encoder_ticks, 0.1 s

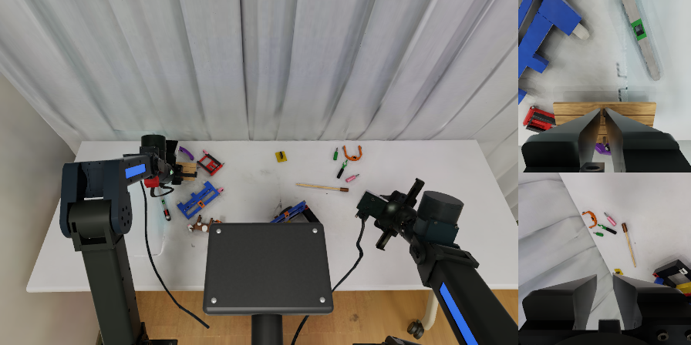R joints -14 72 32 -3 -18 -74, 338 -274 212, 76 12 -64, -62 40 -67, 19. L joints 4 134 82 -15 5 9, 496 284 38, 41 -3 -91, 8 100 0, 5. Camera 21 13 852, 52 1 -85, 2 -100 0
1889,2863,2408,2016,1844,1205,19,2099,3575,2982,1880,2100,2153,5

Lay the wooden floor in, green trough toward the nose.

1889,2863,2408,2016,1844,1205,20,2099,3561,2981,1872,2100,2153,0
